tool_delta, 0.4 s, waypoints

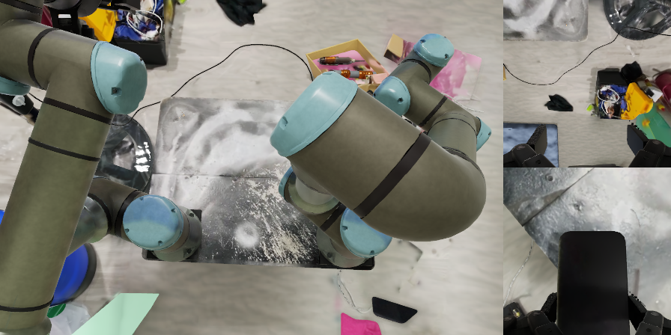R 323 929 411, -14 98 -13, -71 -1 70, 75. L -280 545 495, 2 86 51, -100 0 3, 87. Camera 981, -2 95 30, 100 2 0

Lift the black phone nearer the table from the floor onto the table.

R609636535509501457459 L500500500
